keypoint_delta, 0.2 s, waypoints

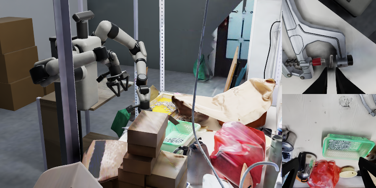R -95 542 1520, 29 95 -12, 35 1 94, 90. L 22 812 1746, 0 100 0, -25 0 97, 12. Camera 828, 0 34 94, 100 0 0

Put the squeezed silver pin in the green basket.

R500500500502500504498500496 L497503499498500504500500496
